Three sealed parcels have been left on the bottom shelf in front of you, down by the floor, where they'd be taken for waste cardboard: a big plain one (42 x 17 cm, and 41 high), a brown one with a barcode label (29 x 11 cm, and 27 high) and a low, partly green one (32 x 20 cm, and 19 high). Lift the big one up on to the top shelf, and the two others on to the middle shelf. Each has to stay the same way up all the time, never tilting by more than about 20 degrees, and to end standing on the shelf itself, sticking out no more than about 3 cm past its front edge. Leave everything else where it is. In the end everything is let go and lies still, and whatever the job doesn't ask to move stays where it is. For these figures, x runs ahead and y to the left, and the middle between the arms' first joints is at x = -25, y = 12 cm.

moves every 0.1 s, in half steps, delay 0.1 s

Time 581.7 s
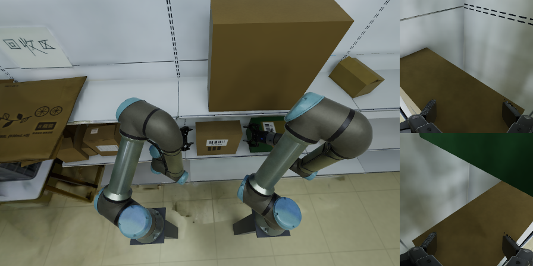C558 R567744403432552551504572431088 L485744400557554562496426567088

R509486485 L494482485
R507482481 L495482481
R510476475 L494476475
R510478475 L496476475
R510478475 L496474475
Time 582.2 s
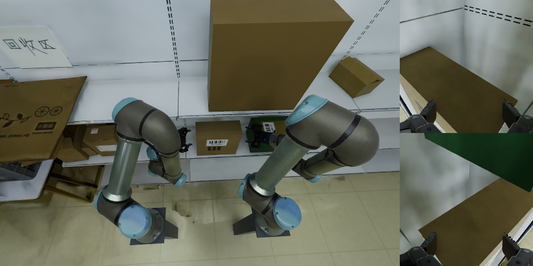C558 R569740398432552551504572431088 L483740394557554562496426567088

R510478475 L496474475
R510478477 L494476475
R508482479 L496478477
R506480479 L498478477
R504480476 L502476478
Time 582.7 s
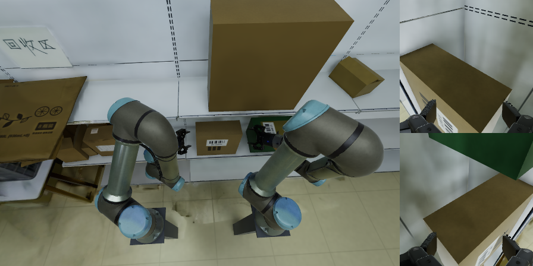C558 R570736394432552551504573431088 L482736390557554562496426567088

R502478474 L502476476
R502478474 L502476474
R502476474 L502476474
R502478474 L502474474
R502478474 L502476474
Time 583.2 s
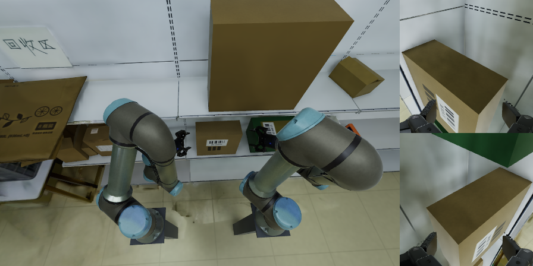C558 R570731388432552551504573431088 L482731384557554563496426567088

R502482478 L502478476
R502488488 L502486486
R501496496 L501494496
hold
hold
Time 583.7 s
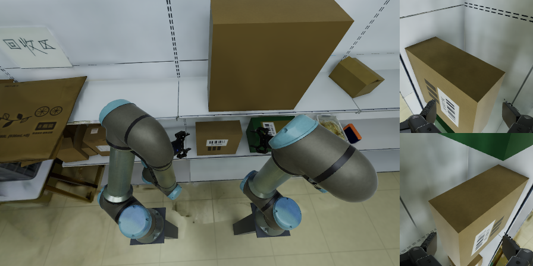C558 R571729385432552552504573431088 L483729381557554562496426567088

hold
hold
hold
hold
hold
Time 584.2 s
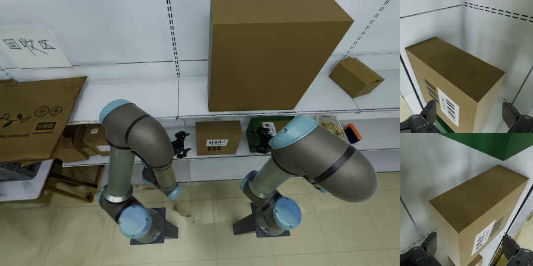C558 R571729385432552552504573431088 L483728381557554563496426567088

hold
hold
hold
hold
hold
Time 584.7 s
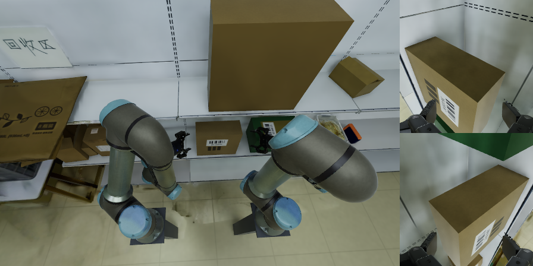C558 R571729385432552552504573431088 L483728381557554563496426567088

done
